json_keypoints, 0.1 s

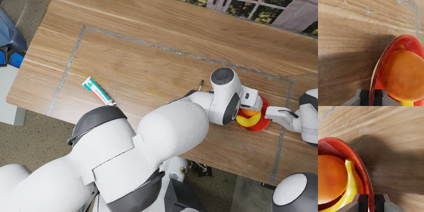R 534 -429 51, 0 53 -85, 0 -85 -53, 7. L 534 -278 60, -1 -52 -85, 0 -85 52, 5. Camera 291 -10 865, 16 5 -99, 34 -94 0
{"right": {"points": [534.4, -492.7, 152.7, 534.3, -417.7, 58.0, 534.2, -440.9, 43.5]}, "left": {"points": [535.4, -215.3, 162.4, 533.8, -288.7, 66.7, 533.8, -267.4, 53.6]}}

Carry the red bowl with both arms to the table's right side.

{"right": {"points": [539.1, -498.5, 150.7, 538.7, -424.7, 55.4, 538.6, -443.5, 43.4]}, "left": {"points": [542.6, -218.5, 149.4, 542.4, -291.4, 53.4, 542.3, -272.3, 41.6]}}
